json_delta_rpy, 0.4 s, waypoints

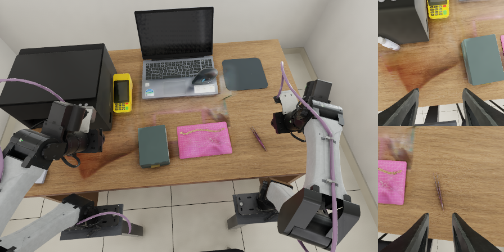R 235 -367 189, 44 7 -89, 11 -99 -3, 27. L 207 245 231, 49 -5 -87, -10 -100 0, 51. Camera -112 -42 858, 47 -2 -88, -8 -100 -2

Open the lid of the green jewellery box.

{"right": {"position": {"x": -9.0, "y": 2.0, "z": -116.3}, "rotation": {"roll": 0.0, "pitch": -7.2, "yaw": 12.0}, "grip": 0.29}, "left": {"position": {"x": -58.4, "y": -121.8, "z": -85.3}, "rotation": {"roll": -0.9, "pitch": -12.5, "yaw": 9.2}, "grip": 0.55}}
